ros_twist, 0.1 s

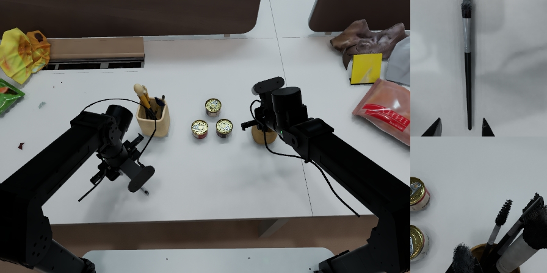R 433 -157 134, 70 21 -68, 29 -96 1, 11. L 291 231 63, 0 0 -100, -74 67 0, 29. Camera -10 7 849, 45 0 -89, -1 -100 0

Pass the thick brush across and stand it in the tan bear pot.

right_twist: {linear: {x: 0.003, y: 0.001, z: -0.014}, angular: {x: -0.03, y: 0.05, z: 0.00}}
right_gripper: {position: 0.007}
left_twist: {linear: {x: 0.002, y: -0.006, z: 0.000}, angular: {x: -0.01, y: -0.03, z: -0.03}}
left_gripper: {position: 0.030}
